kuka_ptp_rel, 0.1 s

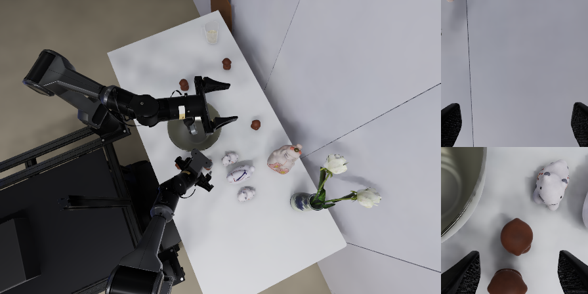R joints 54 99 -52 -45 25 68, 270 -22 101, 46 24 -86, 42 -91 -3, 62. L joints -45 89 -74 81 33 92, 408 65 375, 95 -20 -23, 21 98 1, 87. Camera 279 -163 953, 10 21 -97, 91 -41 0

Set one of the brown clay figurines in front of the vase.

R: PTP_REL {A1 -0.40, A2 2.08, A3 -0.70, A4 -2.25, A5 -1.09, A6 2.07}
R: GRIP(61.2)
L: GRIP(88.3)
